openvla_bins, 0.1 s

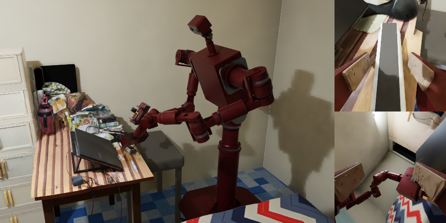R -193 8 1896, -23 -6 -97, -54 84 8, 74. L -224 201 1837, -41 51 76, 80 -20 56, 58. Base. Camera 841, 0 -94 -34

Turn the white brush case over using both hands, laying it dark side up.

128 128 128 128 128 128 255 130 126 126 128 128 128 200 128 128 128
